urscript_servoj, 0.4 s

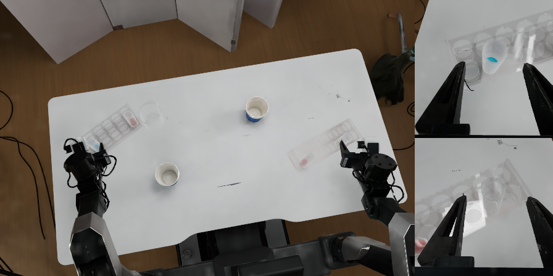R joints -11 86 -20 -31 0 -1, 317 -394 145, 82 -16 -56, -18 -98 1, 61. L joints 11 111 -56 -14 0 1, 451 420 142, 76 14 -64, 18 -98 0, 60. Camera 144 105 1210, 25 -5 -97, -18 -98 0
servoj([-0.1905, 1.4929, -0.3553, -0.5462, -0.0031, -0.0104]) # right
rq_move(91) # right
servoj([0.1948, 1.9292, -0.9843, -0.2425, -0.0003, 0.0110]) # left
rq_move(93) # left

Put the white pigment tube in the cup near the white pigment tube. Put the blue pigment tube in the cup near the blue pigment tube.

servoj([-0.1999, 1.7136, -0.3335, -0.7679, 0.0098, -0.0143]) # right
rq_move(92) # right
servoj([0.1872, 2.0670, -1.0245, -0.3393, 0.0007, 0.0096]) # left
rq_move(92) # left
